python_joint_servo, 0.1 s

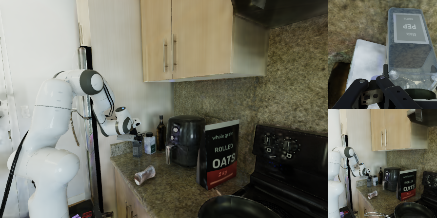R joints 35 16 -1 -128 -13 178 12, 554 387 114, 46 29 -84, -54 84 0, 59. Camera 25 -647 530, 61 78 -14, 79 -62 -2
arm.servo_j([0.604, 0.280, -0.021, -2.240, -0.227, 3.100, 0.206])
arm.gripper.move(0.059)

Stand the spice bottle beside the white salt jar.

arm.servo_j([0.562, 0.271, 0.022, -2.246, -0.210, 3.089, 0.177])
arm.gripper.move(0.089)
